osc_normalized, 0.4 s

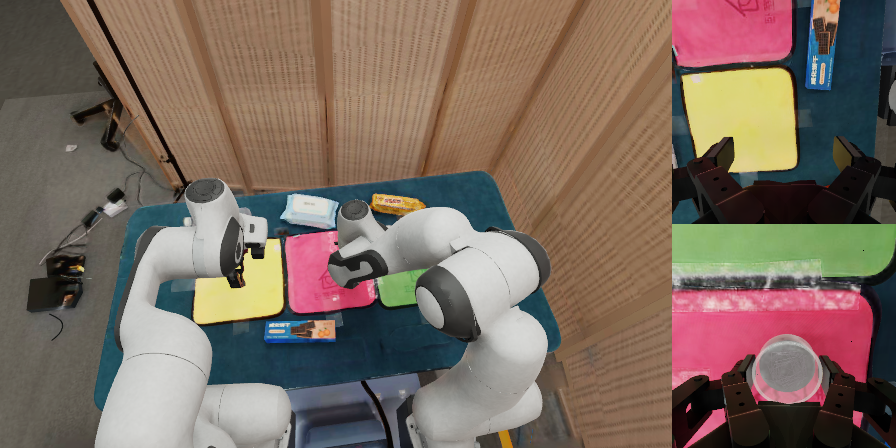R 437 -33 77, 1 -1 -100, -100 -8 0, 54. L 337 255 310, 1 1 -100, -100 -2 -1, 85. Camera -100 25 1194, 53 -1 -85, -4 -100 -1

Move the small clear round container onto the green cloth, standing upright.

[0.088, -0.283, -0.002, 0.000, 0.000, 0.000, 0.66, 0.000, 0.000, 0.000, 0.000, 0.000, 0.000, -1.00]
